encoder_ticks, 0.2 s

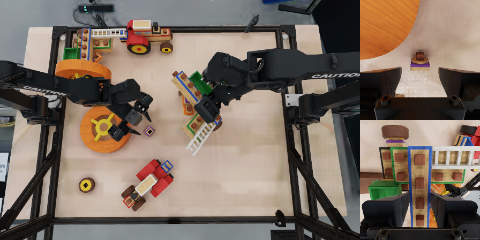R joints -3 83 68 -43 -8 41, 1 -94 190, -11 53 -84, -71 55 44, 31. L joints 6 93 40 -6 26 37, -41 111 44, -38 -50 -78, 79 -61 0, 56. Camera -172 -22 805, 20 0 -98, -1 -100 0
2010,2987,2818,1559,1955,2520,31,2113,3107,2498,1980,2339,2467,56

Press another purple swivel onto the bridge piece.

2010,2987,2818,1559,1955,2520,0,2106,3122,2501,1993,2335,2461,55
